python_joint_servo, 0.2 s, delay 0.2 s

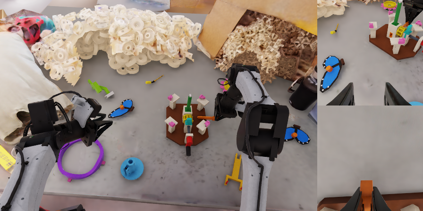R joints 1 143 128 -76 -13 86, 475 -184 32, -4 21 -98, -100 -8 2, 11. L joints 22 61 38 -22 53 38, 297 207 192, 70 -57 -42, -63 -77 0, 34. Camera -66 -12 752, 62 8 -78, 13 -99 0
right.servo_j([0.015, 2.501, 2.229, -1.335, -0.219, 1.509])
right.gripper.move(0.011)
left.servo_j([0.391, 1.060, 0.671, -0.383, 0.927, 0.666])
left.gripper.move(0.034)

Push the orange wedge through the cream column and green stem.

right.servo_j([0.037, 2.504, 2.253, -1.353, -0.251, 1.496])
right.gripper.move(0.000)
